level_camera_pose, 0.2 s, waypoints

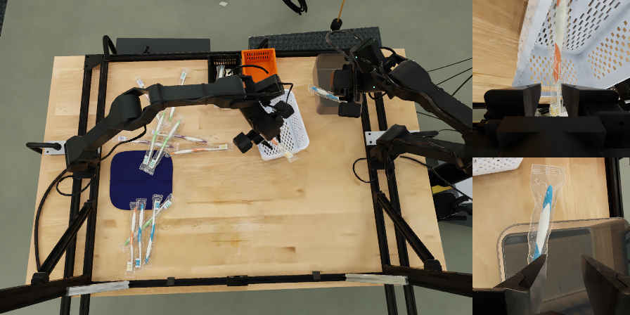R 297 884 461, -33 86 38, 8 -37 92, 26. L 111 935 299, 51 73 -46, 77 -15 61, 26. Camera 1027, 0 96 26, 100 0 0
R574721365467586538508463592026 L528734325551573454577485561026

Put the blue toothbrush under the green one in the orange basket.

R574721365467586538509463592026 L526732326550573454578485561025
